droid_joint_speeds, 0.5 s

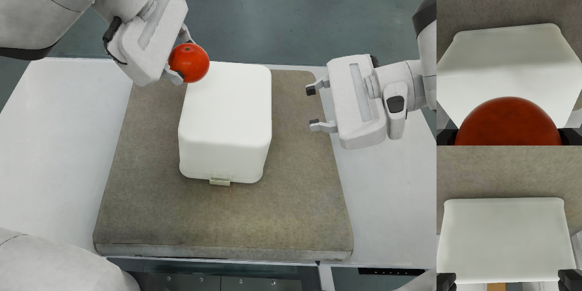R joints 45 -21 -52 -157 58 120 90, 362 -133 133, 0 90 -44, -100 0 0, 77. L joints -8 -26 3 -149 -41 116 -24, 374 118 216, -5 -61 -79, 100 -9 1, 71. Camera -16 25 549, 54 4 -84, 9 -100 1

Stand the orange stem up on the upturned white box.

[0.00, 0.00, 0.00, 0.00, 0.00, 0.00, 0.00, 0.00, -0.18, 0.16, -0.22, -0.04, -0.27, 0.32, -0.04, 0.15]
